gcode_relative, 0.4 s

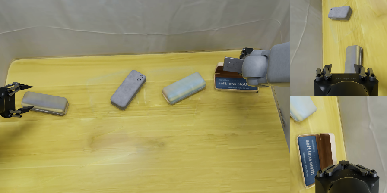R 579 -548 94, 58 -34 -74, 64 -36 67, 0. L 664 182 124, 39 -59 -71, -70 30 -64, 64. Camera 90 0 1012, 44 -16 -88, -35 -94 0

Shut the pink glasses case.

T1 G91 G1 X-24.1 Y10.7 Z-9.9 A-0.1 B-0.1 C0.0 S0.0
T2 G91 G1 X0.0 Y0.0 Z0.0 A0.0 B0.0 C0.0 S63.6
